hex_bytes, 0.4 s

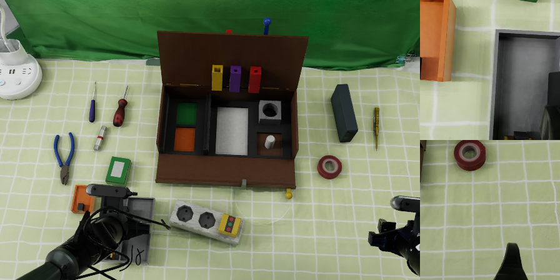R 354 852 213, 3 82 57, 100 1 -6, 47. L -191 986 258, 4 92 40, 100 -2 -5, 11. Camera 1027, 0 91 42, 100 0 0

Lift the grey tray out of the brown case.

8008008008008008008397F77FE800800800800FFF
